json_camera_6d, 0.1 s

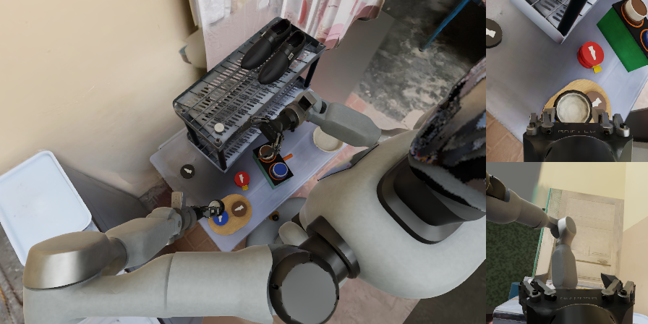R 12 -44 675, -71 49 -51, -62 -77 13, 88. L -116 184 987, 40 0 92, 92 -1 -40, 60. Camera 1091, 0 -34 -94
{"right": {"position": [0.012, -0.044, 0.675], "rotation": [0.326, -0.412, -0.851, -0.624, -0.770, 0.134], "gripper": 0.088}, "left": {"position": [-0.116, 0.184, 0.987], "rotation": [-0.013, -1.000, 0.006, 0.918, -0.014, -0.397], "gripper": 0.060}}

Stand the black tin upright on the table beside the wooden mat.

{"right": {"position": [0.012, -0.044, 0.675], "rotation": [0.326, -0.413, -0.850, -0.623, -0.771, 0.135], "gripper": 0.088}, "left": {"position": [-0.176, 0.183, 1.026], "rotation": [0.238, -0.971, 0.014, 0.949, 0.229, -0.217], "gripper": 0.049}}
